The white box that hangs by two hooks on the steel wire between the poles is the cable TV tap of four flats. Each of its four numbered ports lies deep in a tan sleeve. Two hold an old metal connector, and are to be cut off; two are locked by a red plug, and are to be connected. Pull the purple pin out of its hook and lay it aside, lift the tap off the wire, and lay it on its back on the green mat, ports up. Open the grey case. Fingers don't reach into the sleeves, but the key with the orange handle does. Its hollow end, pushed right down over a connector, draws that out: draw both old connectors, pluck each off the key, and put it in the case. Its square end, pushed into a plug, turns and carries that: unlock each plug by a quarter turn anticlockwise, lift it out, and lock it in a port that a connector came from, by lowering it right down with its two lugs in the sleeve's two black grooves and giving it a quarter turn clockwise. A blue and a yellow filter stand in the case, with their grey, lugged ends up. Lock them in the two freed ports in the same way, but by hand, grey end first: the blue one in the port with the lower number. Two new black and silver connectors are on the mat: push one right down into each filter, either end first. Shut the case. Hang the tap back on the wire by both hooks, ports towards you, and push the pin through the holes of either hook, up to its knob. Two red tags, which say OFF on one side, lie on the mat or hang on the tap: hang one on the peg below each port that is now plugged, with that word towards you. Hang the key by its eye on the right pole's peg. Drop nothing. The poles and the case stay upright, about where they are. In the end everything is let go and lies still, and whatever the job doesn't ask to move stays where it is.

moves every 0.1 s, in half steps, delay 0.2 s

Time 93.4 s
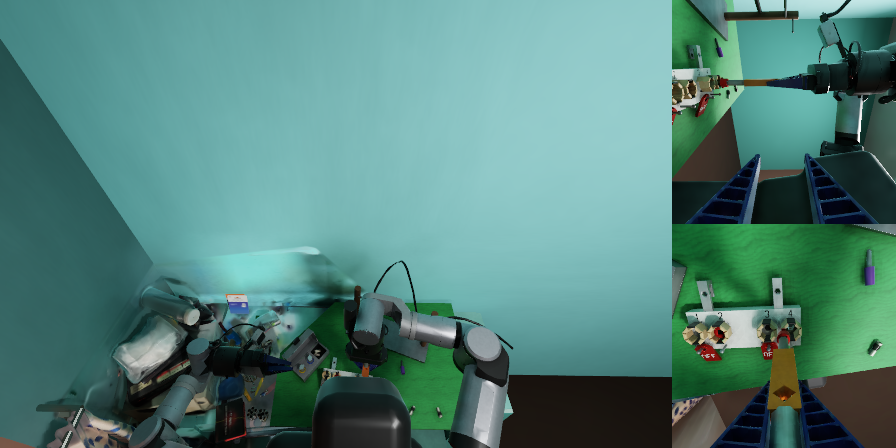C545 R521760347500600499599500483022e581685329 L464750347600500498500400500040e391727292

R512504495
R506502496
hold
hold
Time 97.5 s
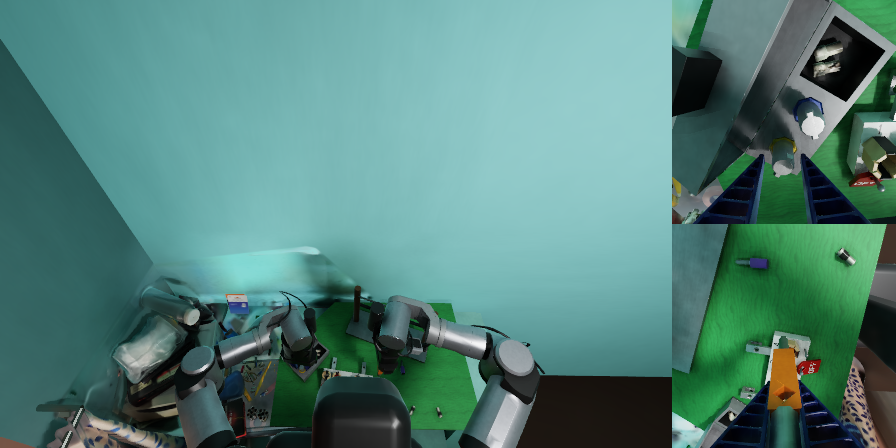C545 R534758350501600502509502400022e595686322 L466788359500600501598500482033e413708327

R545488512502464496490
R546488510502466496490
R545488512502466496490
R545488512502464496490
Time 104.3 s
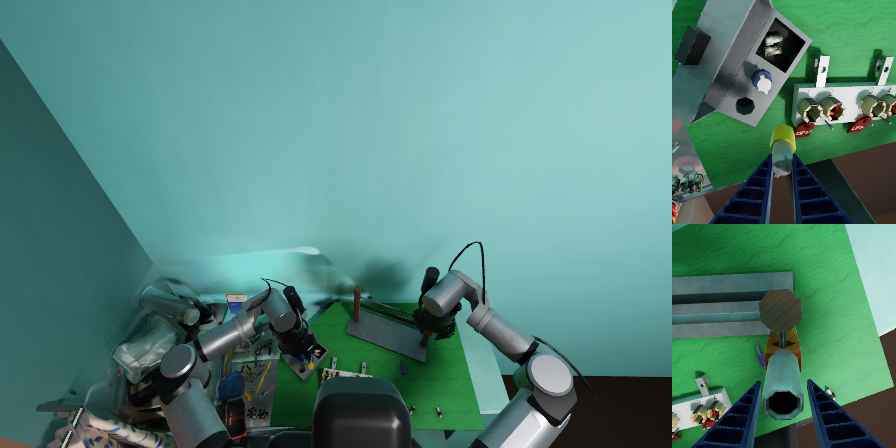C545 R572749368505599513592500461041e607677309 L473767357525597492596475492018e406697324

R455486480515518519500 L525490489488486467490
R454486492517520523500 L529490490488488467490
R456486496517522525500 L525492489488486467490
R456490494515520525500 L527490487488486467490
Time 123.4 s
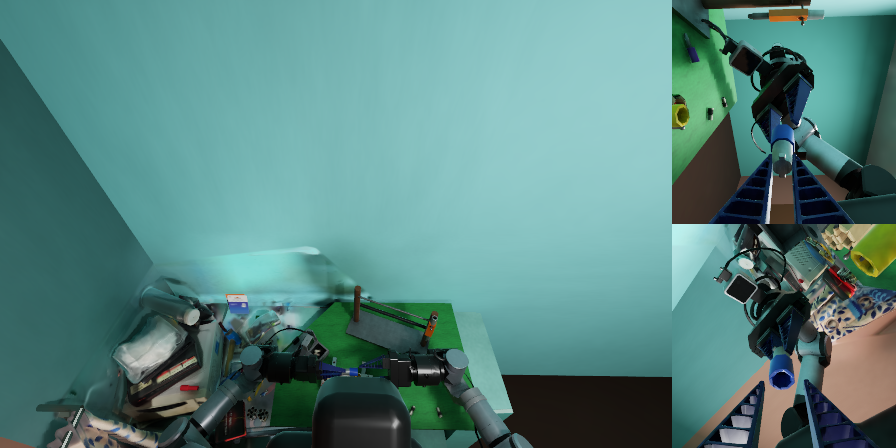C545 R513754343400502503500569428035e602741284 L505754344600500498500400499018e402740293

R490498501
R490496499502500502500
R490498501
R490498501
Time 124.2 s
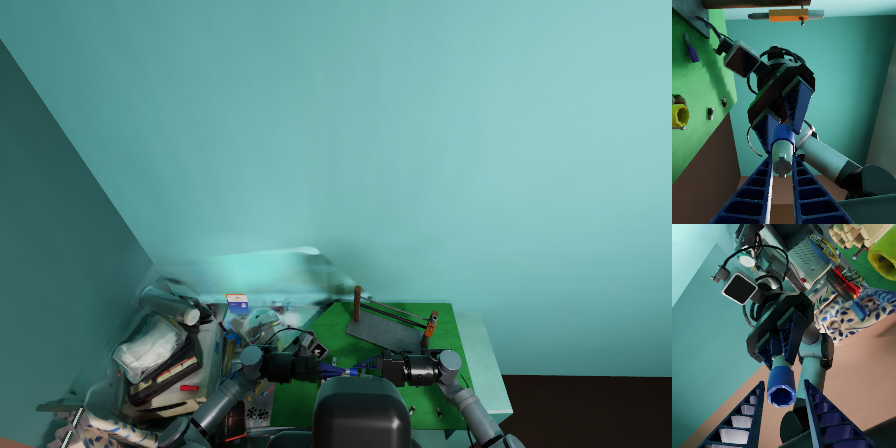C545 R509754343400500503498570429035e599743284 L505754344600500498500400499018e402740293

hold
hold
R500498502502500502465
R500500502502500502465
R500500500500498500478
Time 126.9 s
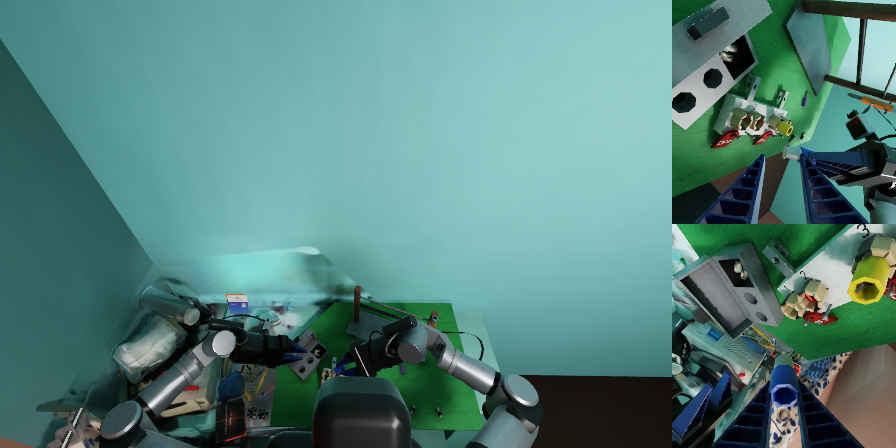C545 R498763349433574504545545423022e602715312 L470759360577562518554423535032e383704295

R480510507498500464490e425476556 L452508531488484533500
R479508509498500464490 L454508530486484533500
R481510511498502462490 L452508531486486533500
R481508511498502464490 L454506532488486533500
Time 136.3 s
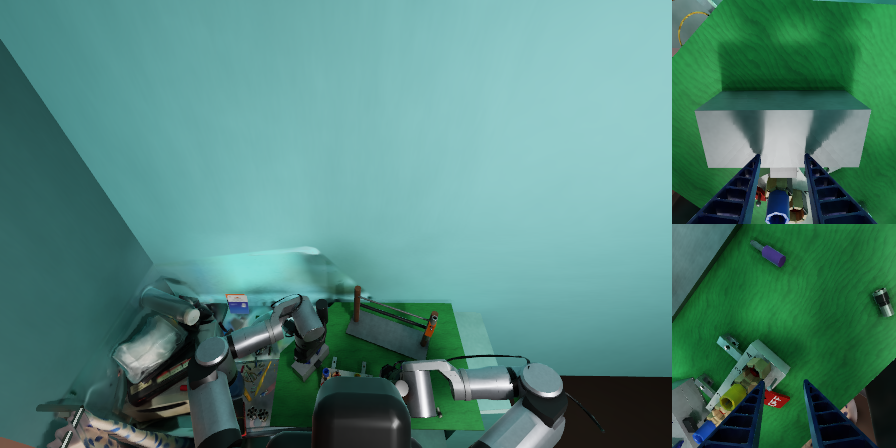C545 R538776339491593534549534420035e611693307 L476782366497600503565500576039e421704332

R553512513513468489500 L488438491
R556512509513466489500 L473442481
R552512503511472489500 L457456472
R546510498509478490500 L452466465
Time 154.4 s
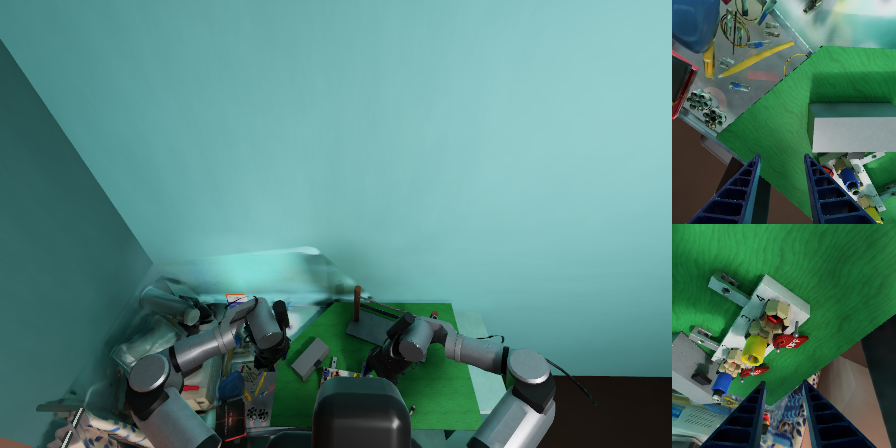C545 R523773341462593496546515412033e605686314 L450762352497600502565500576039e397687316

R557512481517484477500
R539506482511490485500e515496483
R537508484511490485500e513502487
R549516485517484479500
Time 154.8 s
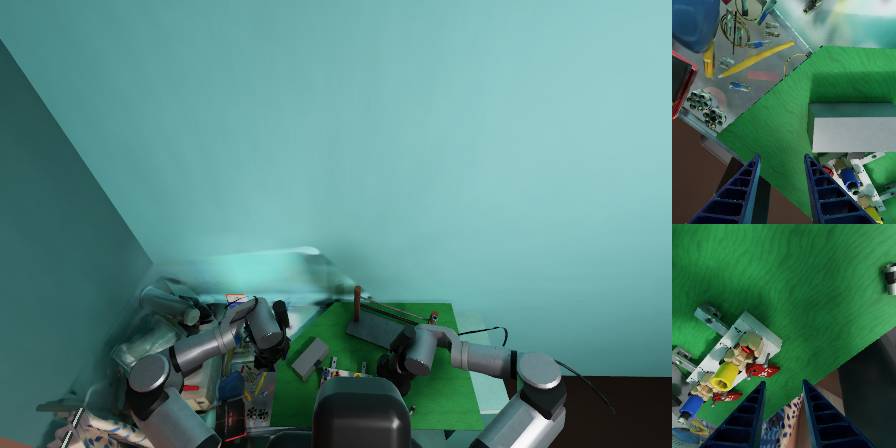C545 R534776337477597502556515419033e608683310 L450762352497600502565500576039e397687316

R555520477519482475500
R551522479519482473500
R547522483519480473500
R541524484517480475500
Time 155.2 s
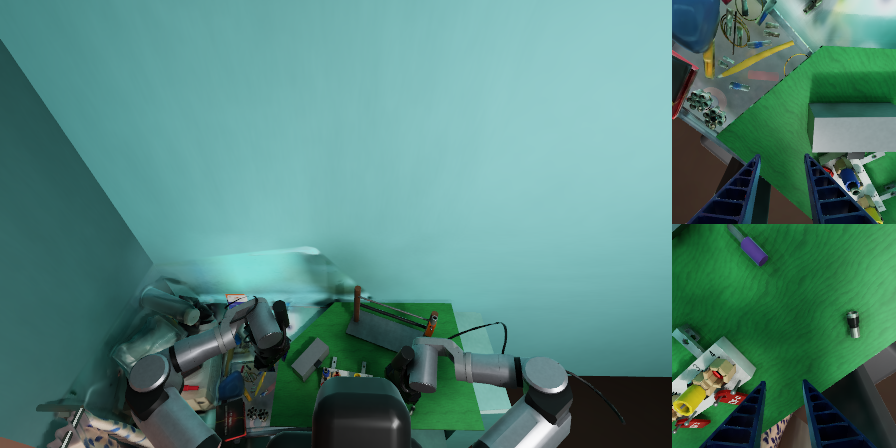C545 R544780335491599513566516427033e609683309 L450762352497600502565500576039e397687316

R535526484517482475500
R531526484517484475500
R517516487509490484500
R512516495509492484500
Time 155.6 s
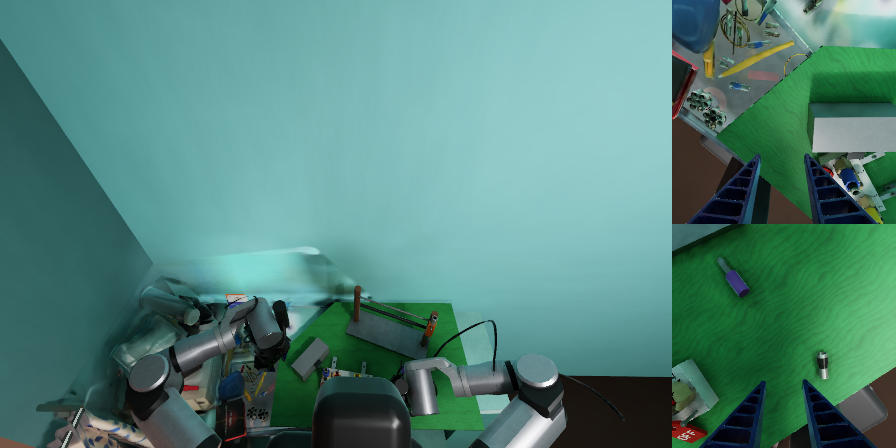C545 R553785334508596528578512438033e608686311 L450762352497600502565500576039e397687316

R516518507513490481500
R512518499509490482500
R510512499509492486500e489540509
R508510494509494490500e494540504
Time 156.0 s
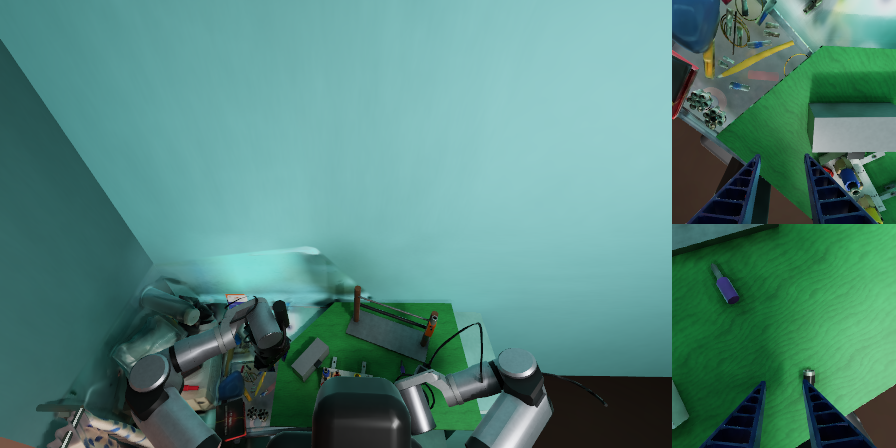C545 R557789334518592536583506445033e604692315 L450762352497600502565500576039e397687316

R507510490506496492500
R506510492507494490500
R506510492507494490500
R506508492504496492500
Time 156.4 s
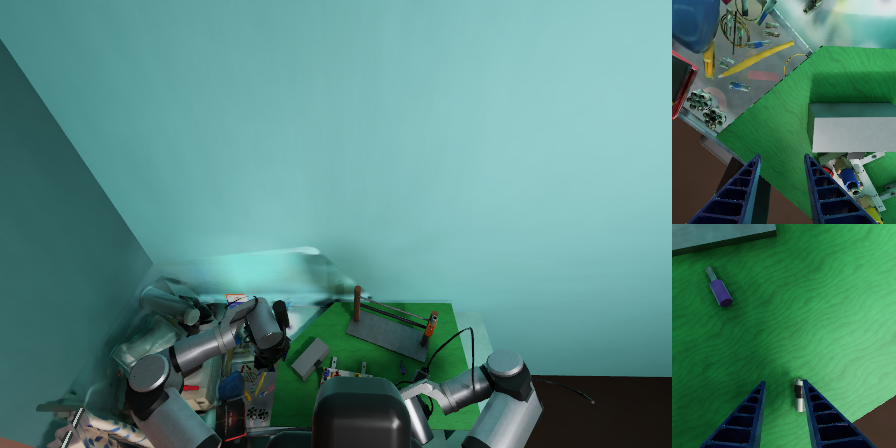C545 R559791333524587543586502449033e601699317 L450762352497600502565500576039e397687316

R504504496e500518496
Re504510494
R500496502
R500496504
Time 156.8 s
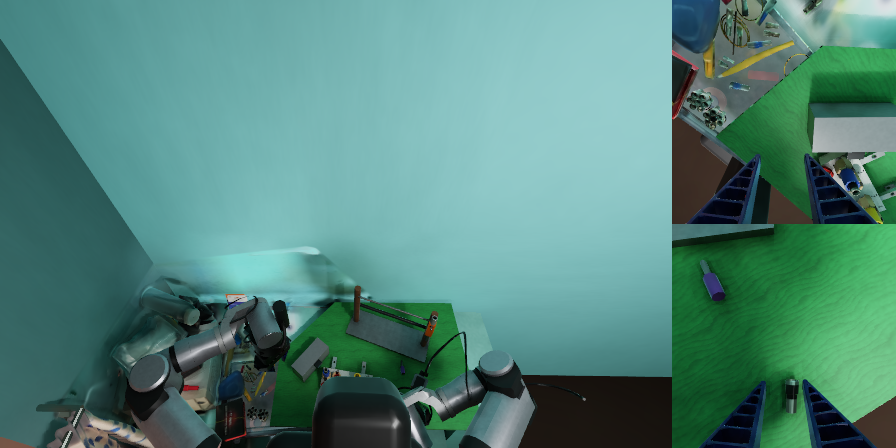C545 R560793331526586545587499451033e599703318 L450762352497600502565500576039e397687316

R500496504
R500496504
R500498502
hold
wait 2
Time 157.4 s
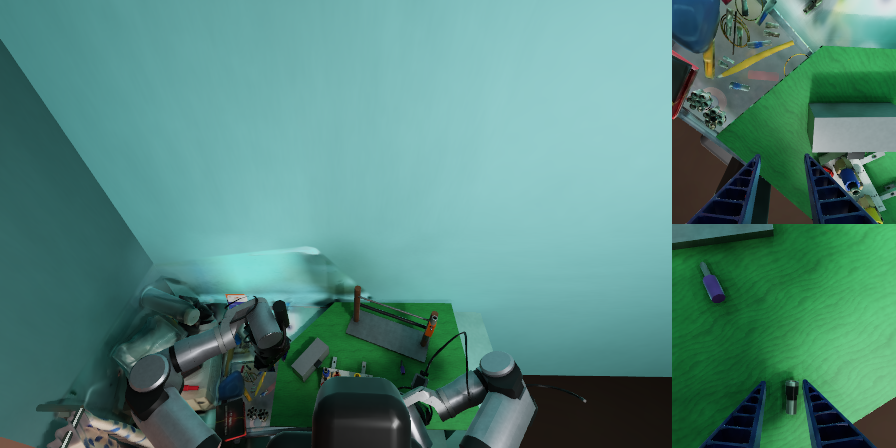C545 R560793332526585545587500451033e599703318 L450762352497600502565500576039e397687316

R496506492500504500500
R495512484500508500500
R495516480500508500500
R499510490
R501510490
R501510490
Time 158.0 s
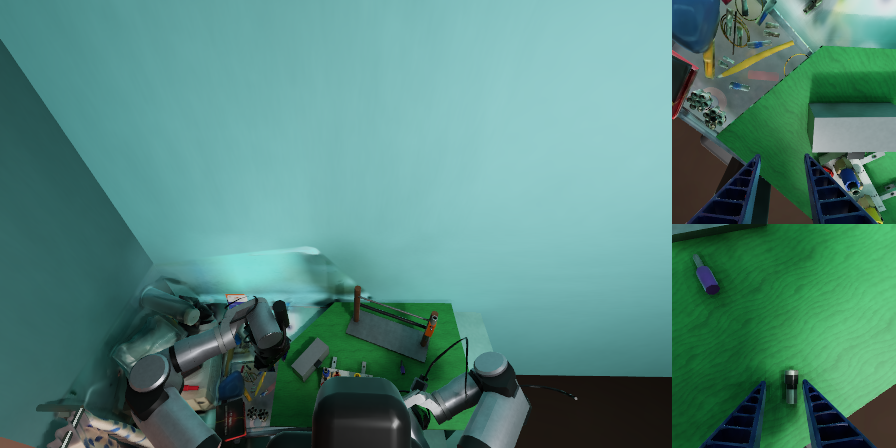C545 R559794329527585544585500447033e597707319 L450762352497600502565500576039e397687316

R501512486498502500500
R501512488
R501512488
R501508490
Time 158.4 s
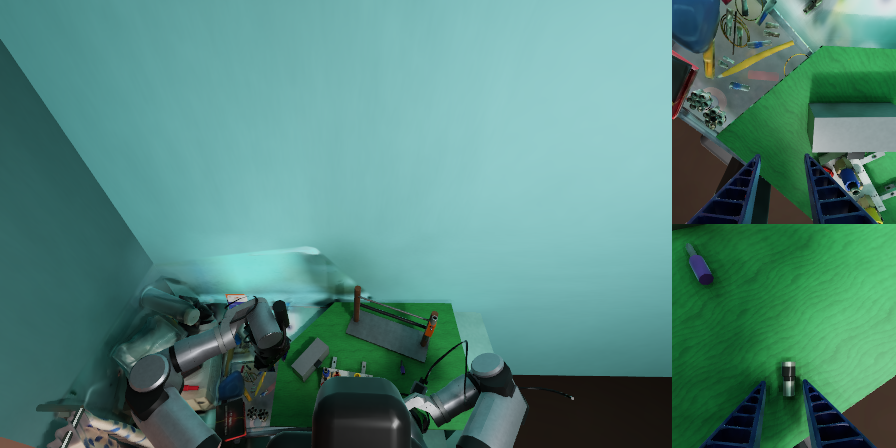C545 R558796327528585544584500446033e596709319 L450762352497600502565500576039e397687316

R500504494
hold
hold
hold
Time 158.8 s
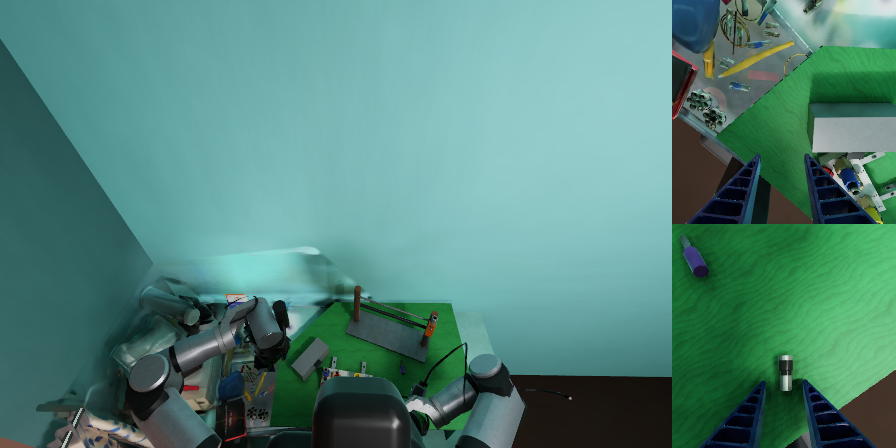C545 R558797326528585544584500446033e596710319 L450762352497600502565500576039e397687316

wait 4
R502502500500502500467
R502500500500502500467
R498500500500500500480
R498500500500500500490
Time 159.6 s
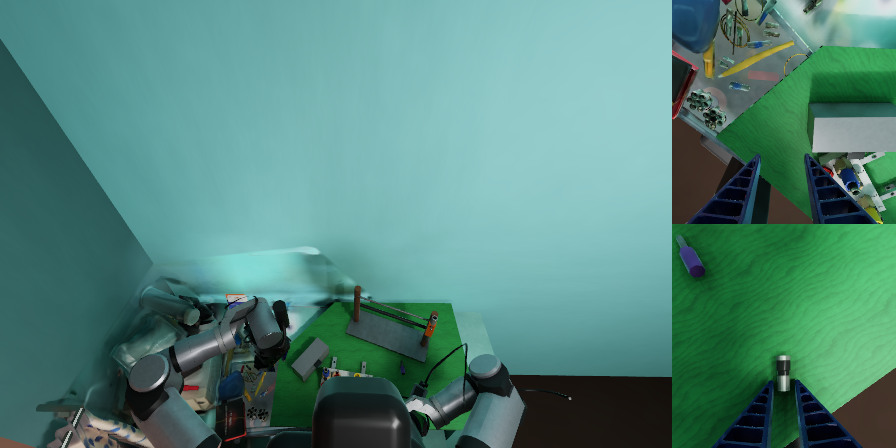C545 R559797326529585544584500446011e596710319 L450762352497600502565500576039e397687316

R498500500500500500490
R500500500500500500490
R487472523
R475444547
R471440553499504510490
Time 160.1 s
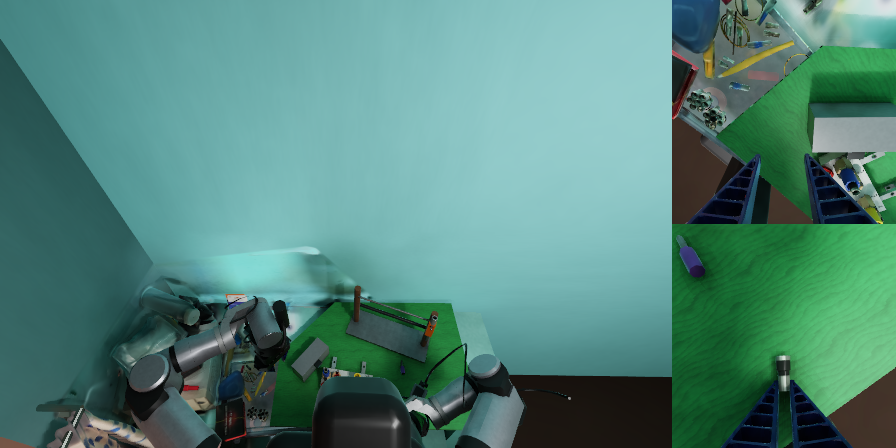C545 R558795326529586542584498446011e596708319 L450762352497600502565500576039e397687316

R478452535495508516490
R483466519493512522490e533440484
R481474509491514526490e540448472
R486478497487516527490
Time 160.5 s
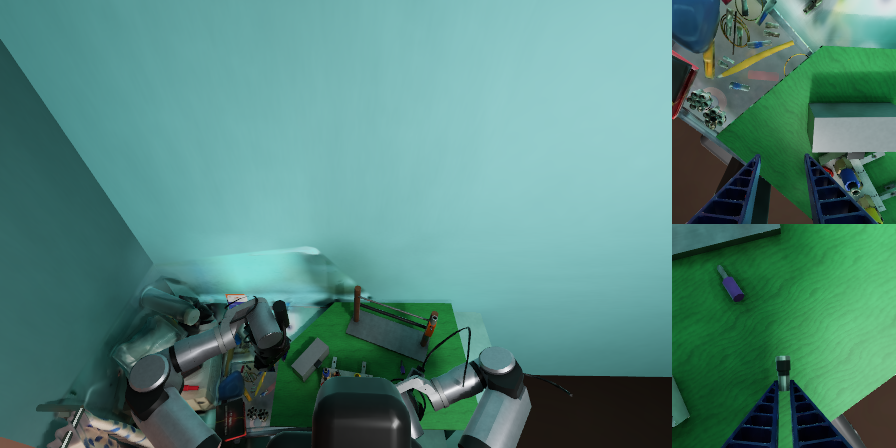C545 R552786333522590537581505441011e599698318 L450762352497600502565500576039e397687316

R483482489486516529490
R478484495486516529490
R474484501484516529490
R473484515486518529490
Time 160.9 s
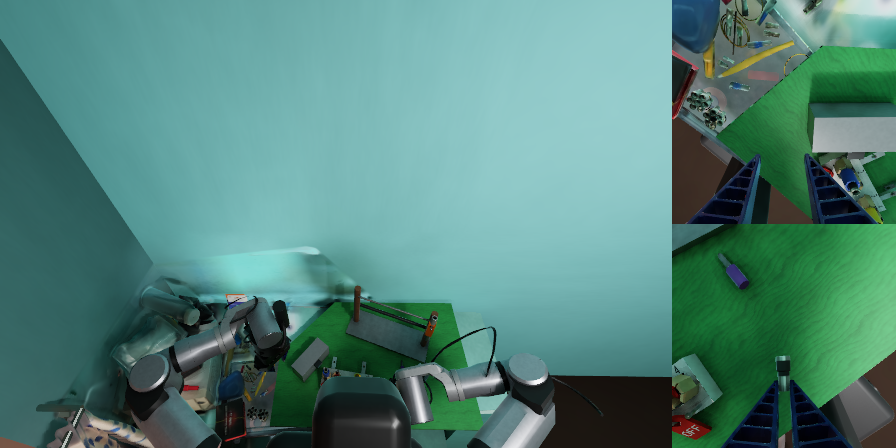C545 R549783331508596527573513433011e607691312 L450762352497600502565500576039e397687316

R471486520486518529490
R471486522486518529490
R473484523486518529490
R473486521484518529490
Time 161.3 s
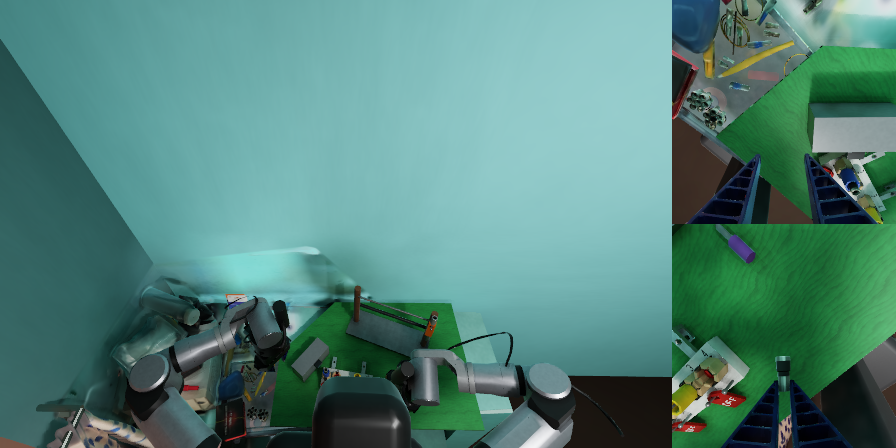C545 R542780333488598516560519423011e612688306 L450762352497600502565500576039e397687316

R473486523485518527490
R473486523485518527490
R471486522486518529490
R473486523486518529490e509526488
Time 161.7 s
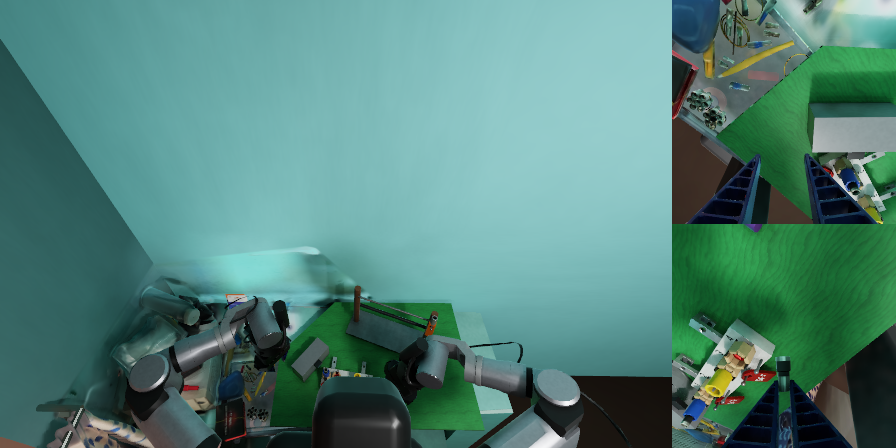C545 R535777336469595507546521414011e614688303 L450762352497600502565500576039e397687316

R473486521484518529490e507530490
R469486520484518531490
R471486520484516529490
R473488521484516529490
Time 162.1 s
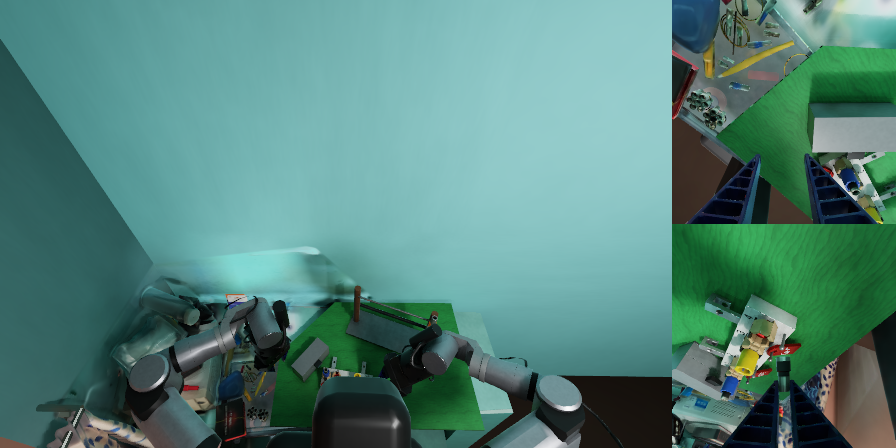C545 R528773341446584501528519406011e616693301 L450762352497600502565500576039e397687316

R471486520484518529490
R471488518484518529490
R469486520484516529490
R471488518485516527490
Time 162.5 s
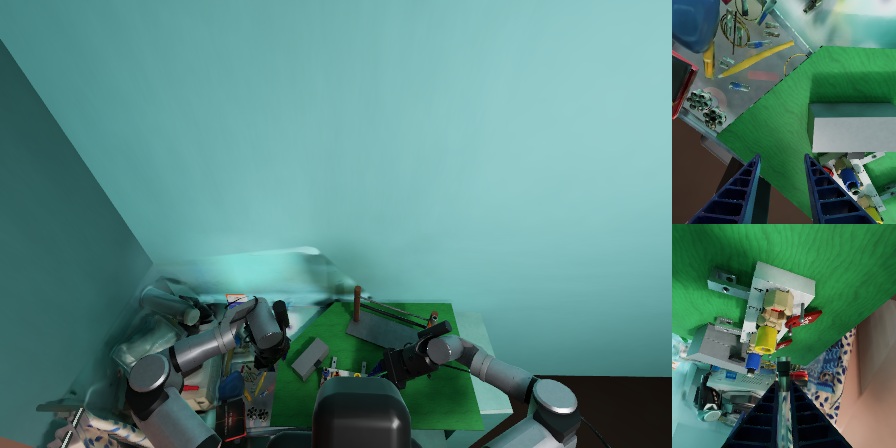C545 R521769345429570500513512402011e615700300 L450762352497600502565500576039e397687316

R475490517487514525490
R483494511491510518490
R492506508495506510490
R494512504498504506490
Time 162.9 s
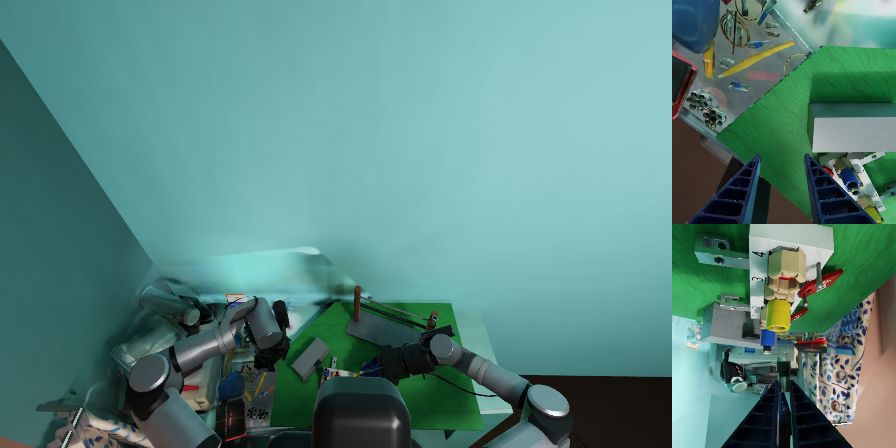C545 R516767348418557501501504400011e615707300 L450762352497600502565500576039e397687316

R496516502496502506490
R496512502498502506490
R496512502498502504490
R494512502498502504490
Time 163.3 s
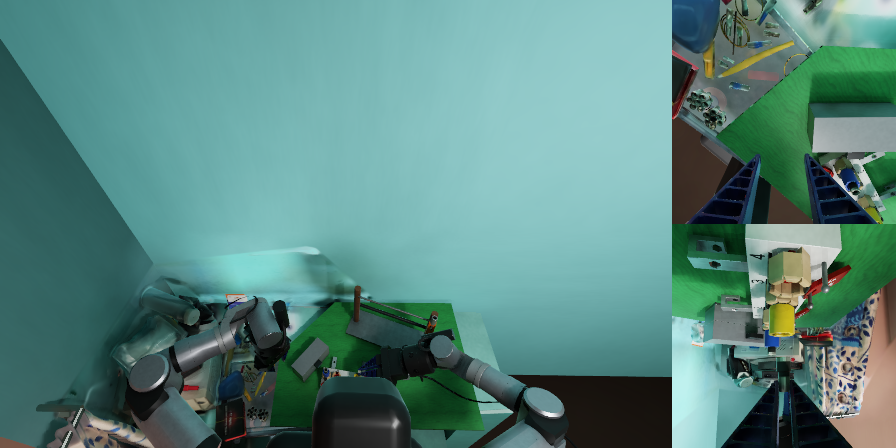C545 R515770349416554502499502400011e614710299 L450762352497600502565500576039e397687316

R496510502
R498506500
hold
hold
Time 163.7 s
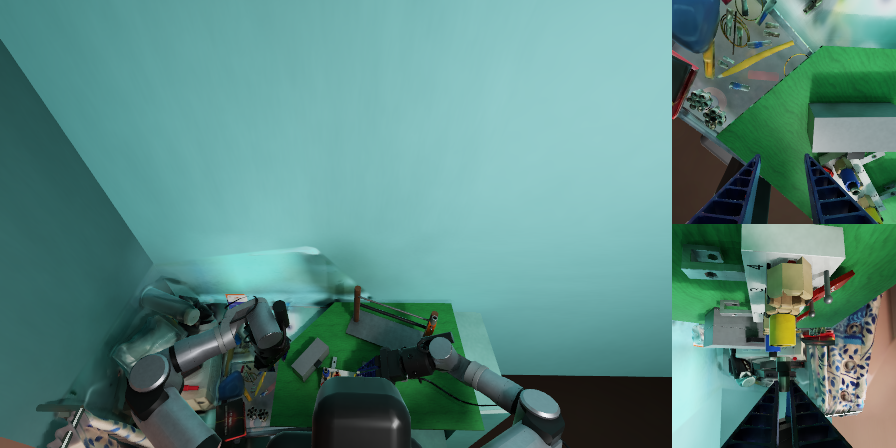C545 R514772349415552502498501400011e613713299 L450762352497600502565500576039e397687316

hold
R500504500
R498510500
R500512498
R500512498
R500512498
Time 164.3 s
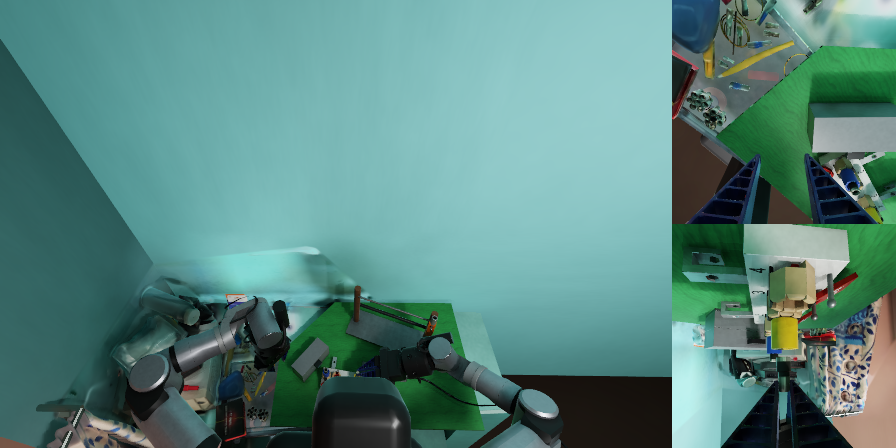C545 R514773349415552503498501400011e613714299 L450762352497600502565500576039e397687316

R500512498
R502514498
R500516496
R500514496
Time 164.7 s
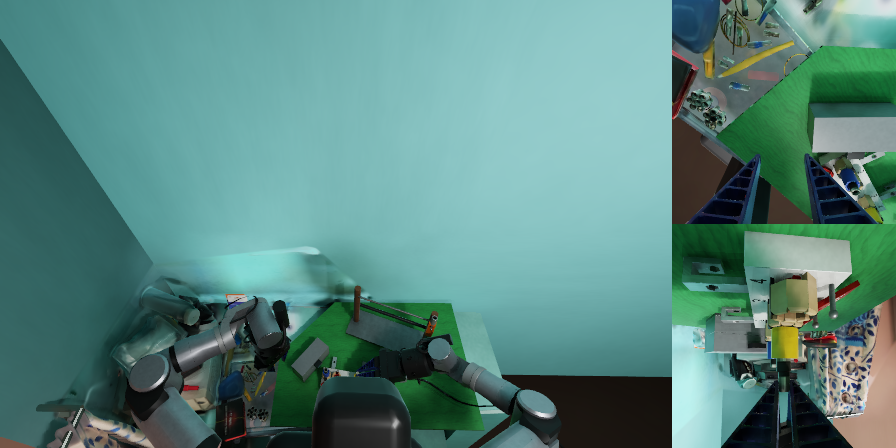C545 R514775350414552503497501400011e612715299 L450762352497600502565500576039e397687316

R500514496
R502516498
R500514498
R500506498
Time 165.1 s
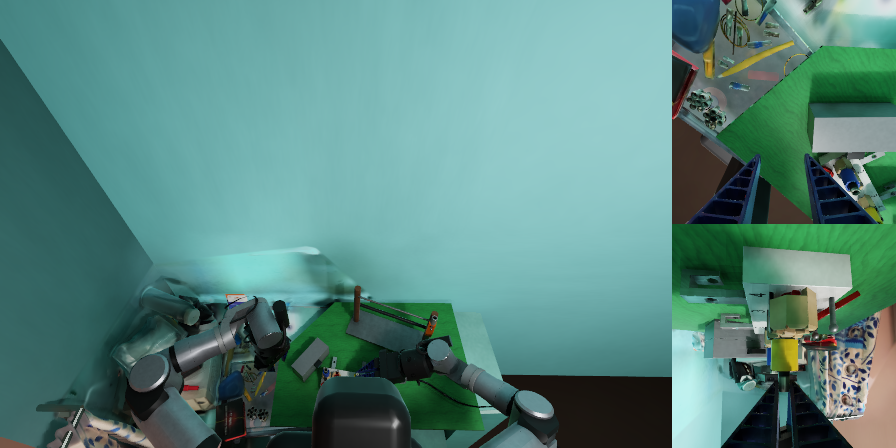C545 R514778349414552503498501400011e611717299 L450762352497600502565500576039e397687316

R502504498
R502504496
R502504498
R502504498
R502504498
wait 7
R502502498498502500540
R502502498498502500540
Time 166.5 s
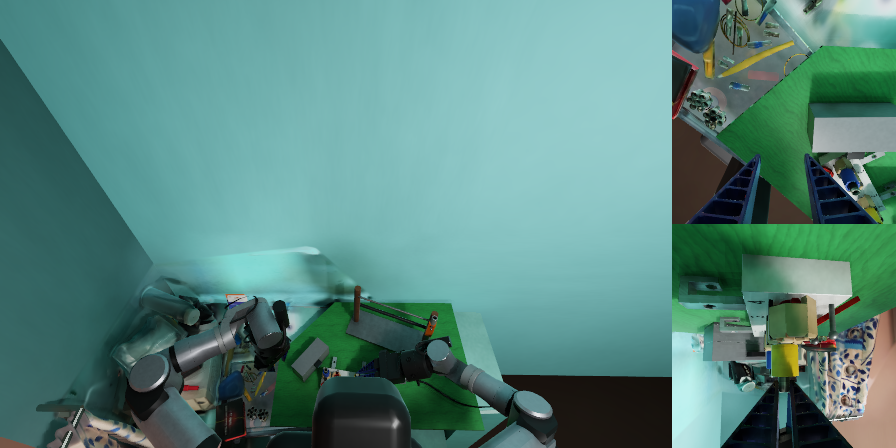C545 R514778349414552502498501400011e611717299 L450762352497600502565500576039e397687316

R500468500500500500540
R498436502500500500540
R496440504503498488531
R494460500505496478517
